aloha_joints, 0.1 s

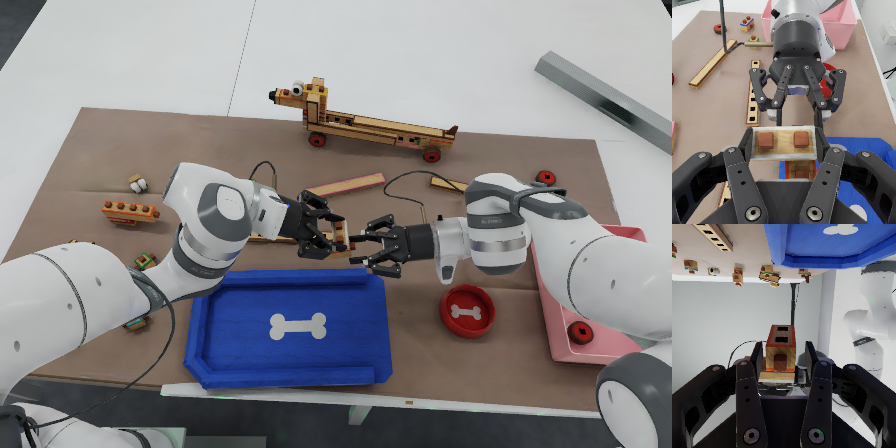R joints 10 3 5 -138 92 103 39, 412 -28 180, -11 98 -17, -99 -11 -1, 47. L joints -19 -11 -17 -136 -79 137 107, 428 1 215, 10 -82 -57, -99 -12 0, 63. Camera 0 -1 975, 51 1 -86, 6 -100 2
[-0.336, -0.193, -0.298, -2.375, -1.379, 2.395, 1.861, 0.72, 0.179, 0.055, 0.091, -2.413, 1.611, 1.800, 0.674, 0.53]

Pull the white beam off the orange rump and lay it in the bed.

[-0.336, -0.193, -0.298, -2.375, -1.379, 2.395, 1.861, 0.27, 0.195, 0.083, 0.107, -2.394, 1.641, 1.816, 0.660, 0.54]
